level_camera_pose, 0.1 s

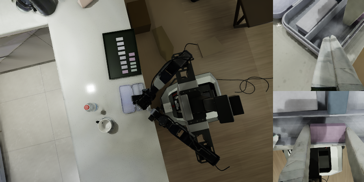R 55 1217 59, -17 99 -2, -16 -1 99, 40. L 79 1213 -17, -71 41 57, 63 0 78, 0. Camera 1234, 0 100 9, 100 0 0
R514804265483599498484499599040 L520803246429541557563500578000

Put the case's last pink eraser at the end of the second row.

R512797267483599498490500599034 L521805245430543557563500577000
